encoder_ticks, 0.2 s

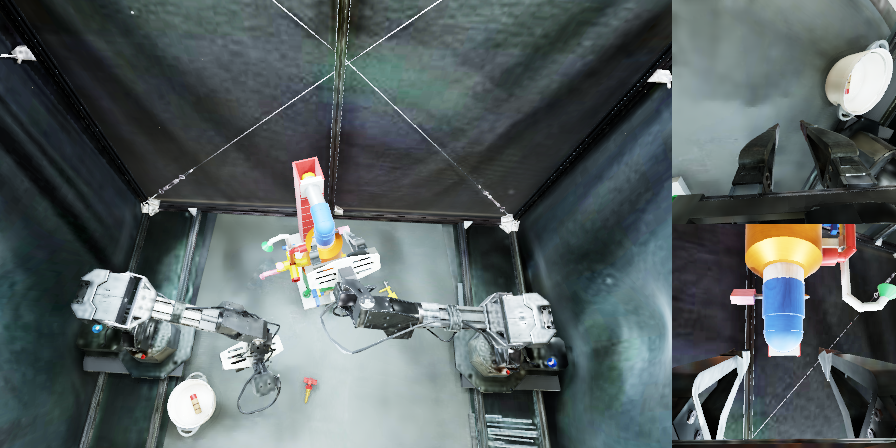R joints 2 9 -22 -58 81 -108, 164 0 401, 83 29 -48, -33 94 0, 61. L joints -3 2 31 -15 69 68, -59 202 72, -23 24 -94, -39 87 32, 30. Camera -207 7 1226, 44 -2 -90, 4 -100 4
2068,2148,1802,1391,2970,817,61,2010,2073,2405,1881,2835,2817,30

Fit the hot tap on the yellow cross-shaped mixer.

2068,2148,1802,1391,2970,817,62,1906,2150,2325,1977,2813,2756,29
